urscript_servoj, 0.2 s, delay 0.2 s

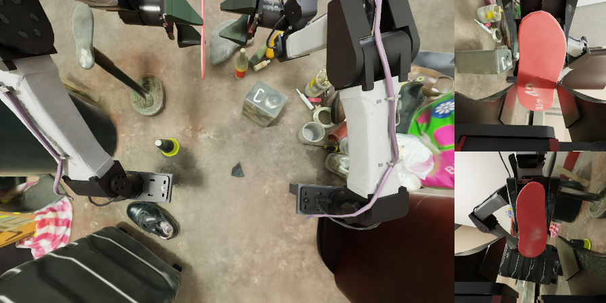R joints 19 161 101 81 -68 102, 458 54 372, 4 99 14, 16 13 -98, 87. L joints 1 135 88 -18 83 -15, 427 119 371, 8 -99 -12, -16 -13 98, 68. Camera 67 5 741, 11 5 -99, 7 -100 -4
servoj([0.3284, 2.8016, 1.7653, 1.4119, -1.1832, 1.7720]) # right
rq_move(1) # right
servoj([0.0229, 2.3616, 1.5364, -0.3109, 1.4429, -0.2662]) # left
rq_move(55) # left

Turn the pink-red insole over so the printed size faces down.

servoj([0.3989, 2.8018, 1.8640, 1.2069, -1.0881, 1.6639]) # right
servoj([0.0226, 2.3682, 1.5412, -0.3247, 1.4359, -0.2609]) # left
rq_move(174) # left
